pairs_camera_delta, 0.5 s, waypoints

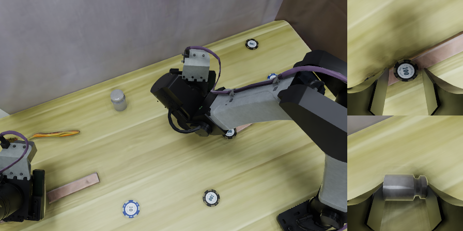R 48 -72 789, 7 -58 81, 100 6 -4, 58. L -317 190 657, 4 -5 100, 100 8 -4, 53. Camera 702, 0 -43 -90

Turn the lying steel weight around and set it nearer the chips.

R: position x=+1 y=+0 z=+0 rotation rx=+0.1 ry=+0.0 rz=+0.1 grip=+22 | L: position x=+1 y=+0 z=+0 rotation rx=+0.3 ry=+0.3 rz=+0.2 grip=-28
